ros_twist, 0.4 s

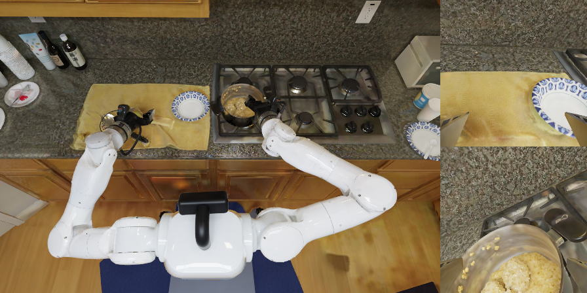R 559 -232 217, 91 5 -41, -15 -89 -44, 85. L 559 262 185, 87 -27 -41, -23 -96 13, 85. Camera -133 -28 1075, 48 -3 -87, -5 -100 1

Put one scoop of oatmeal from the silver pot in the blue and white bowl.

right_twist: {linear: {x: -0.003, y: 0.065, z: 0.009}, angular: {x: -0.26, y: 0.51, z: 0.43}}
right_gripper: {position: 0.085}
left_twist: {linear: {x: 0.000, y: 0.000, z: 0.000}, angular: {x: 0.00, y: 0.00, z: 0.00}}
left_gripper: {position: 0.085}
